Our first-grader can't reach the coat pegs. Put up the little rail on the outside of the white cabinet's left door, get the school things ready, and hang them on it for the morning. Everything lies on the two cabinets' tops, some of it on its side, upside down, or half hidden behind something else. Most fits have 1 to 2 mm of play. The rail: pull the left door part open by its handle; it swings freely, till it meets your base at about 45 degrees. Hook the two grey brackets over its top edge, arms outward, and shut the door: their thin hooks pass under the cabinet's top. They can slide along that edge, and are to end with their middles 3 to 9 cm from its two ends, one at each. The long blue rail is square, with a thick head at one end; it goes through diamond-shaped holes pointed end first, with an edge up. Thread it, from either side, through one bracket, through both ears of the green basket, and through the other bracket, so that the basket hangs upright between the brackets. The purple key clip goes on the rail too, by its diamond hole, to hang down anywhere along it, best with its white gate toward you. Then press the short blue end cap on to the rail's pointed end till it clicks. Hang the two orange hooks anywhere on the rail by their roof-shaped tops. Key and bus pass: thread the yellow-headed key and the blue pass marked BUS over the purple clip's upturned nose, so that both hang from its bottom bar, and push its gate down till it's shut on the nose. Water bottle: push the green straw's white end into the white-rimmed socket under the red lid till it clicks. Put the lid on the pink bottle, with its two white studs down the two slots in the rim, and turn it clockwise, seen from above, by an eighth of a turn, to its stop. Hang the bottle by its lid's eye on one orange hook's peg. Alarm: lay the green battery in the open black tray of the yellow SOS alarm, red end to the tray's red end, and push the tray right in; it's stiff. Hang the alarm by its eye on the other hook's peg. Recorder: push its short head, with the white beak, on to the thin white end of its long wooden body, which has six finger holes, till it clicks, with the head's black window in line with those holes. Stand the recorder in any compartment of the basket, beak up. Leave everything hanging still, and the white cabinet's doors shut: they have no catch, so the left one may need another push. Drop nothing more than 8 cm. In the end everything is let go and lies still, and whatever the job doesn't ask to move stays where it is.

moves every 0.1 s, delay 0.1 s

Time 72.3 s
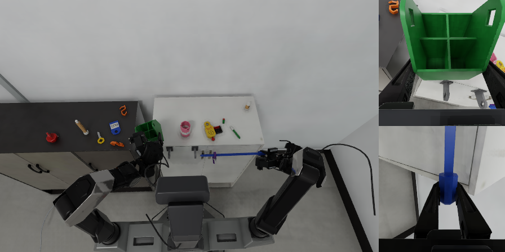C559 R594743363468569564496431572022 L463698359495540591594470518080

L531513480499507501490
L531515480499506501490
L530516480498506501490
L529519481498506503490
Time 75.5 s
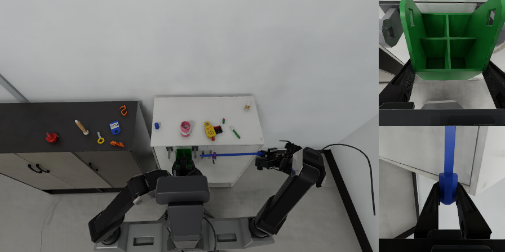C559 R594744363467569564497431573022 L494746352498553585600499502080

L499502501
L499502501
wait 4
R497500500501501500490 L500506500501501501490
R495499500 L499510500
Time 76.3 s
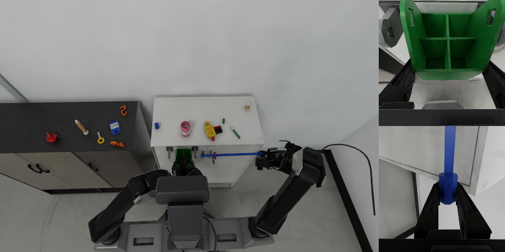C559 R593744363468569565498431572022 L495746352499552585600499502080

R494500500 L498512500501500500490
R495499501 L496511499
R496499501 L497509500
R496499501 L498507500
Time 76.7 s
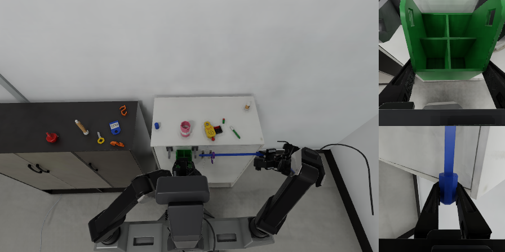C559 R592744362468569565498431573022 L494751352499552586600499501080

R495499501 L499508501
R495499501501500500490 L499508500
R496499501 L499507500
R498499500 L499503500
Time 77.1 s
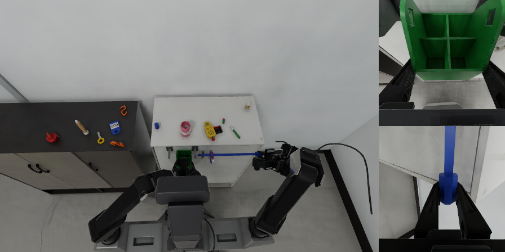C559 R590744362467569565498431572022 L494753353499552586600500502080

hold
hold
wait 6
R497500500501500500490
R494500500 L499499500501500501490
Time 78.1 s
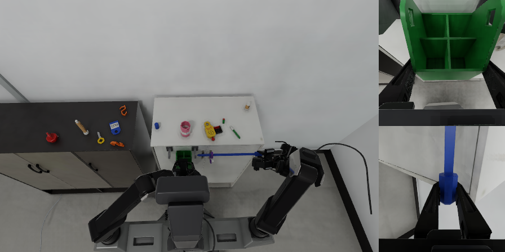C559 R590744362468568566498430571022 L494754353499552586600500502080

R494501499501500500490
R493500500
R493500500
R493500500
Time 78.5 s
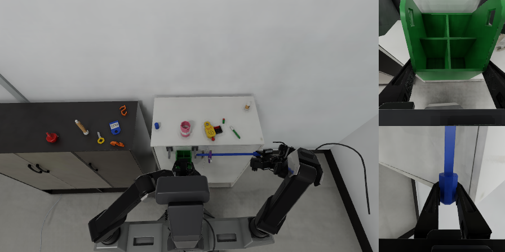C559 R587744362468568566498430571022 L494753353498551586600500502080

R493500500
R492500500
R492500500
R493500500
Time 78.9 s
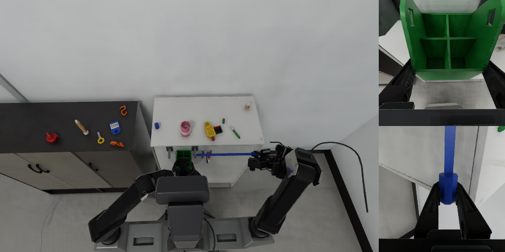C559 R584744362468568566498430571022 L494753353498551586600500502080

R493500500
R493500500
R492500500
R492500500
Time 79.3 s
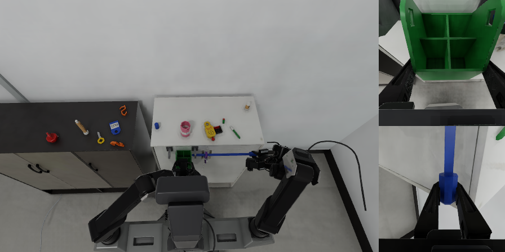C559 R582744362468568566498430571022 L494753353498551586600500502080

R493500500
R493500501
R492500500
R493500500
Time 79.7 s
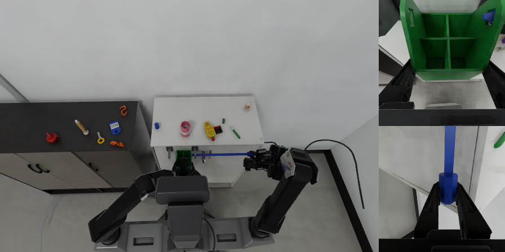C559 R579744362468568566498430571022 L494753353498551586600501502080

R493500500
R493500500
R493500500
R492500500
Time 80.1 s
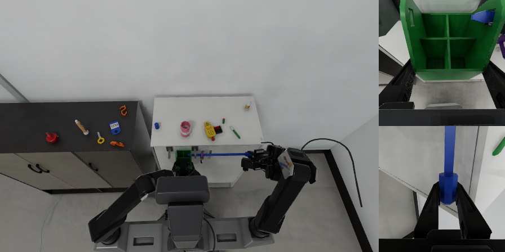C559 R577744362468568566498430571022 L494753353498551586600501502080

R492500501
R493500500
R493500500
R492500500
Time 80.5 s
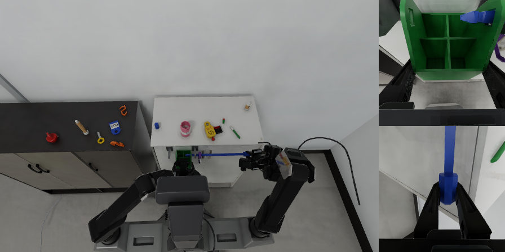C559 R574744362468568566498430571022 L494753353498551586600501502080

R492500500
R493500500
R493500500
R493500500
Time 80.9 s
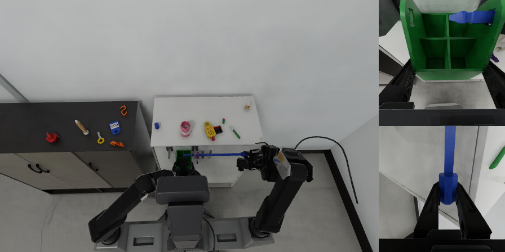C559 R571744362468568566498430571022 L494753353498551586600501502080

R492501500
R492501500
R492501500
R493501500
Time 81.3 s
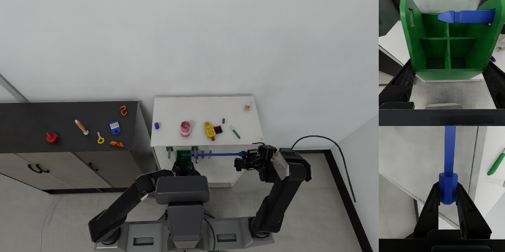C559 R569744362468567567498429571022 L494753353498551586600501502080

R492501500
R493501500
R492501500
R492501500
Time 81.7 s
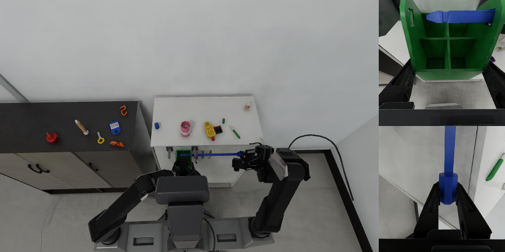C559 R566744362468567567498429571022 L494753353498551586600501502080

R493501500
R493501500
R492502500
R492501500
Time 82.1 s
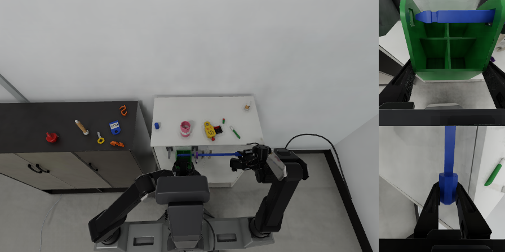C559 R563744362468567567498429571022 L494753353498551586600501502080

R493501500
R493501500
R493501501
R492501500
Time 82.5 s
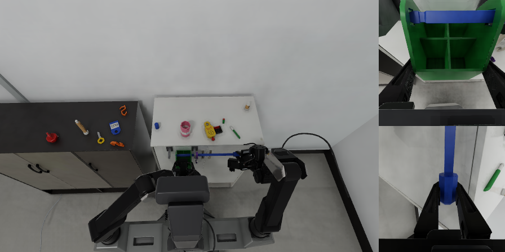C559 R561744361468567567498429571022 L494753353498551586600501502080

R492501500
R493501500
R493501501
R492501501
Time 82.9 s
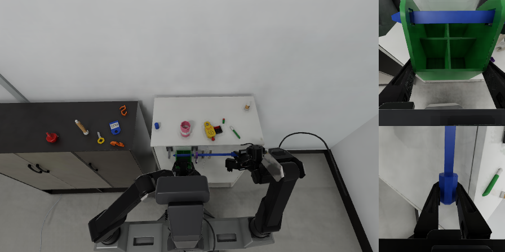C559 R558744361468567567498429571022 L494753353498551586600501502080

R492501501
R492500501
R492500502
R493500502
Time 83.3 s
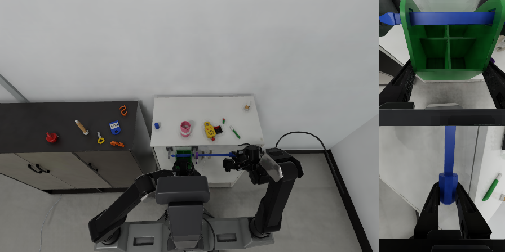C559 R555744361468568566498429571022 L494753353498551586600501502080

R493501501
R492501501
R492501501
R492501501
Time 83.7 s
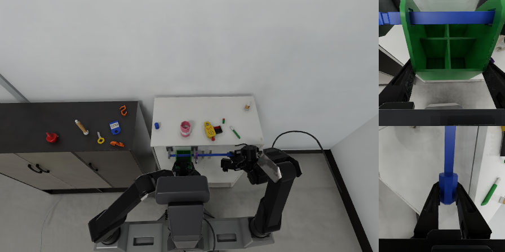C559 R553744361468568566498430571022 L494753353498551586600501502080

R492501502
R493501502
R493501501
R492501501
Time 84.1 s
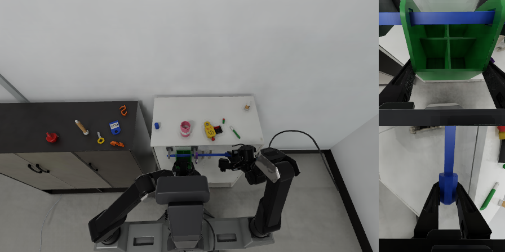C559 R550744361468568566498430571022 L494753353498551586600501502080

R492501501
R492501501
R492501501
R493501501
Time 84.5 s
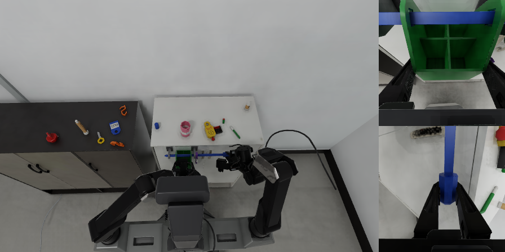C559 R548744361468567566498429571022 L494753353498551586600501502080

R493501501
R492501501
R492501501
R492501501
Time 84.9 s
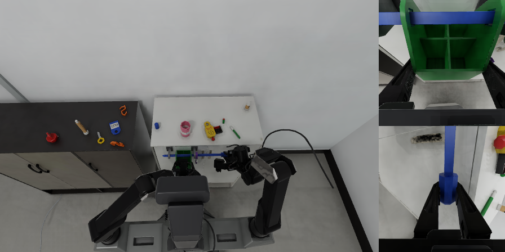C559 R545744361468567566498429571022 L494753353498551586600501502080

R492501501
R493501501
R492501501
R492501501
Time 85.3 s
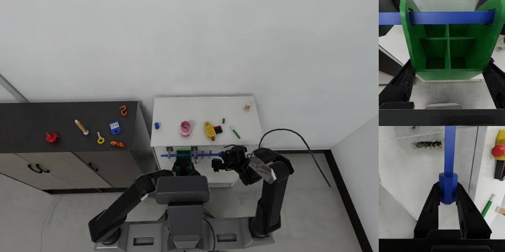C559 R543744361468568566498429571022 L494753353498551586600501502080

R492501501
R493501501
R492501501
R492501501
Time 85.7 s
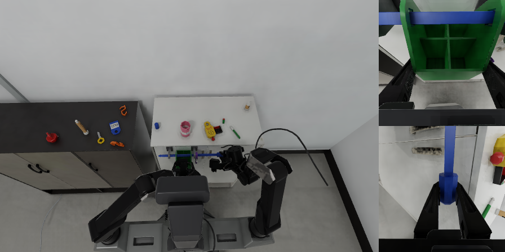C559 R540744361468568566498429571022 L494753353498551586600501502080

R492501501
R492501501
R493501501
R492501501
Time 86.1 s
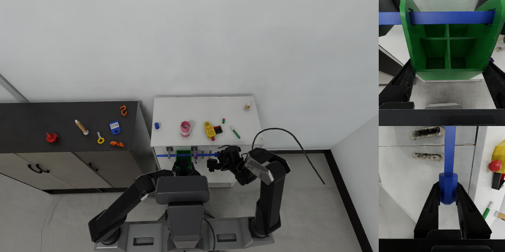C559 R537744361468568566498429571022 L494753353498551586600501502080

R492501501
R492501501
R495501501
R498501501
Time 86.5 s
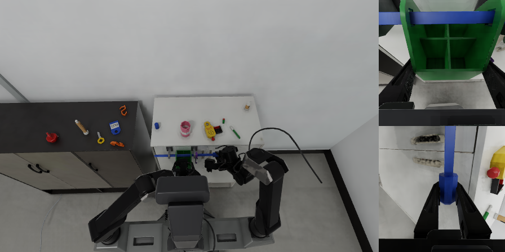C559 R535744361468567566498429571022 L494753353498551586600501502080

hold
hold
L497500500
L494500500
L493500501
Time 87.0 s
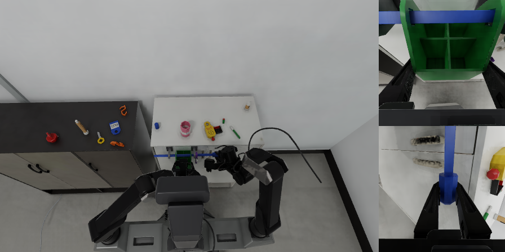C559 R535744361468568566498429571022 L493753353498551586600500502080

L492500501
L494499500500500500522
L497499500500500500522
L499499500500500500519
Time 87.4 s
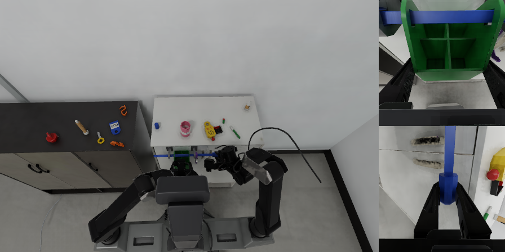C559 R534744361468568566498429571022 L491753353499551586600500502099

hold
hold
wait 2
L499494487
L499486475
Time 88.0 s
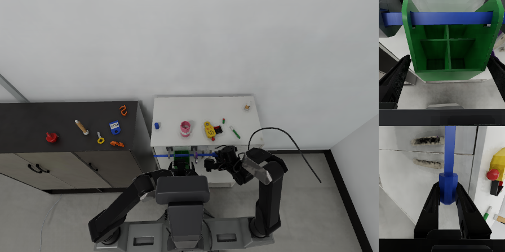C559 R534744361468568566498429571022 L490753352497551586600501503101

L496478481501499499491
L491474494501497498491
L483473510502494498484
L481473517503494498489
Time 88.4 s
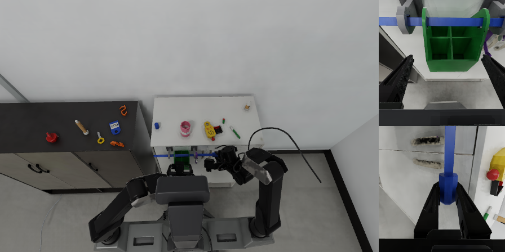C559 R534744361468568566498429571022 L488743348496549587600498506088

L480475521503493497481
L481475521503493497486
L481475522503494497480
L482475522503494496487
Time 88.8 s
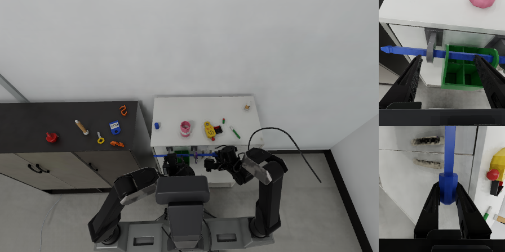C559 R534744361468568566498429571022 L479733356489545588599495515062

L481477524503493497481
L482479526502494498487
L482483528501494499491
L481485529500494500500
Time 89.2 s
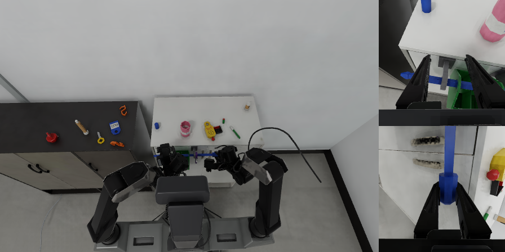C559 R534744361468568566498429571022 L472726365483544588597492522046

L482492531498496501500
L482497533496497502500
L488499521497498502500
L491502519497498502500
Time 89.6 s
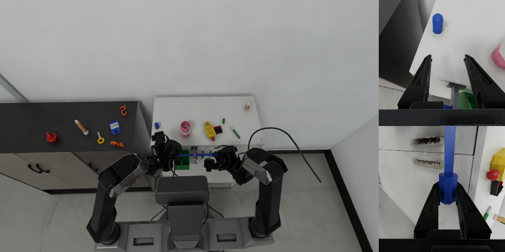C559 R534744361468568566498429571022 L465723376478547586596496527045

L493505519496500502500
L491504521497499502500
L493503513
L496504510
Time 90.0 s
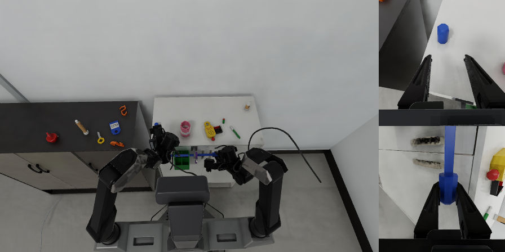C559 R534744361468568566498429571022 L462724381477549584596499527045

L497506510
L497506511499499500500
L498505510
L499503509
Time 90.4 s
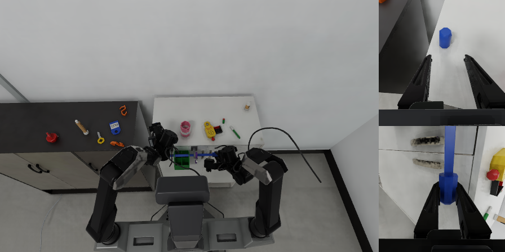C559 R534744361468568566498429571022 L461726385477549584596499528045

L498504508
L498504508499500501500
L498504507
L499503504
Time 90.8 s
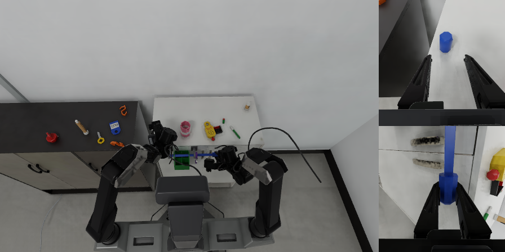C559 R534744361468568566498429571022 L460727387476550583596500528045

L500503502
L501502501
hold
hold
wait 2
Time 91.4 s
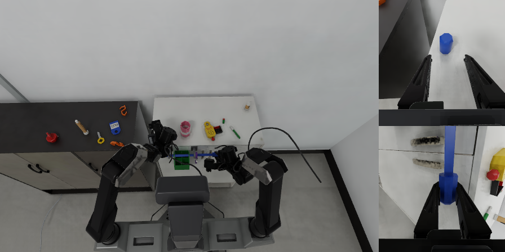C559 R534744361468568566498429571022 L460727388476550583596500528045

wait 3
L497507510
L495514520
L493516522
L495513519
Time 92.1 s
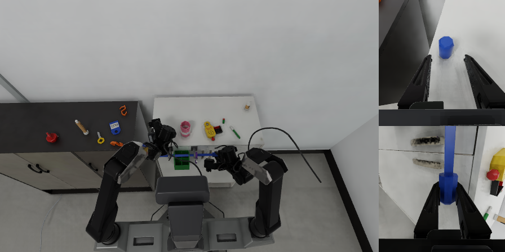C559 R534744361468568566498429571022 L458732393476551583596501527045

L497508516
L497507515
L498504509501500499460
L499501504501500499460
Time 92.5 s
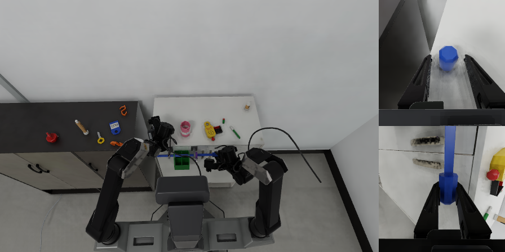C559 R534744361468568566498429571022 L457735398476550583596500527026

L501499501501500500469
L500499500501500500480
L500499500501500500480
L501499500500500500480
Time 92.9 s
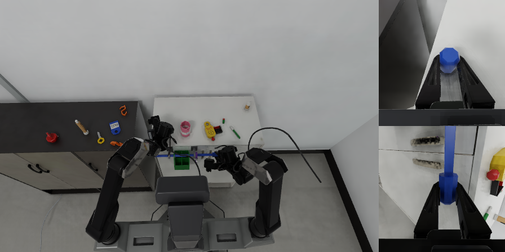C559 R534744361468568566498429571022 L457734399477550584596500527021

L501487498
L501475497
L501466498
L500463499503500498490
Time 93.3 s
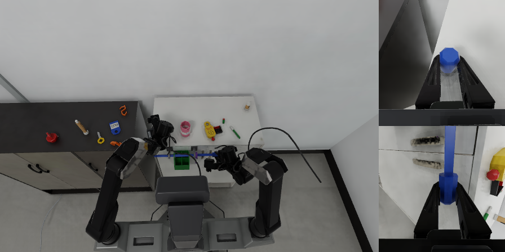C559 R534744361468568566498429571022 L456729398476551583596501527021

L500478499
L501490499
L501498499
hold
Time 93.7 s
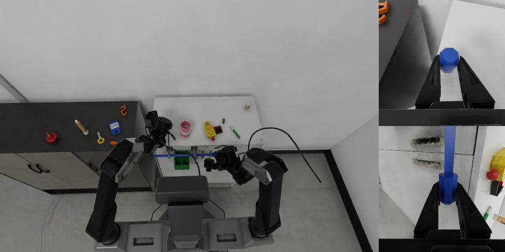C559 R534744361468568566498429571022 L456723398477550584596500527021

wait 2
L499500493500500493490
L496501487500500485490
L493500483500500481490
L491499483500499481490
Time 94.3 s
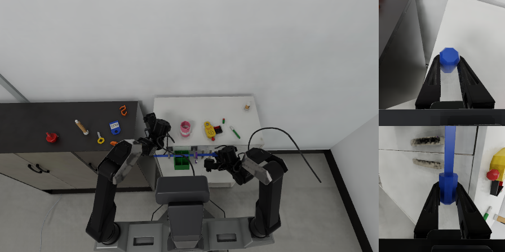C559 R534744361468568566498429571022 L457724393486553584595483526021

L490501483499498482490
L491502483498498482490
L491502483498498482490
L491501483498498482490
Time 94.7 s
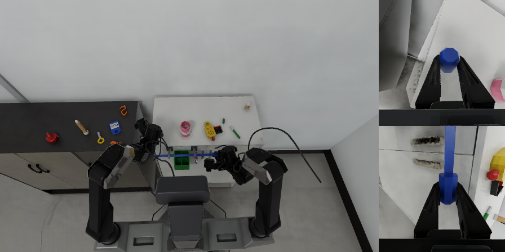C559 R534744361468568566498429571022 L455725386500556583585456529021

L491502483498498482490
L491503483497498482490
L491505483496497482490
L491505483496497482490
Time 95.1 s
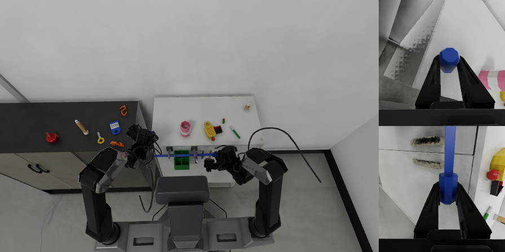C559 R534744361468568566498429571022 L453726379513558581570437534022

L491505483496497482490
L491506482495497483490
L491507482494497483490
L491507482494497483490
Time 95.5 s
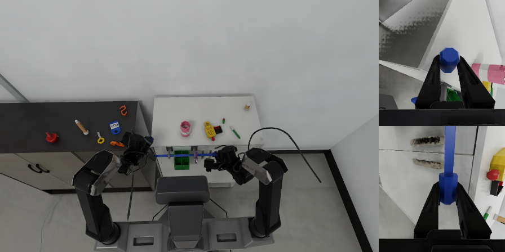C559 R534744361468568566498429571022 L451729372526558577550424541022

L491509483493496484490
L491511483492496484490
L492512483491496484490
L491514483490495485490
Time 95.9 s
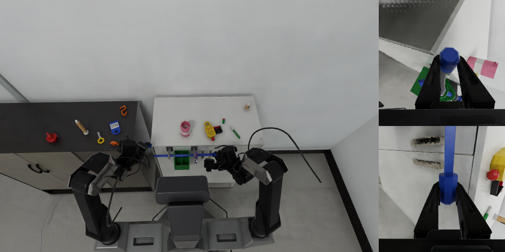C559 R534744361468568566498429571022 L449732366535559573532419550022

L492515483490495485490
L492515482489495485490
L492515484489495487490
L493513487491496489490
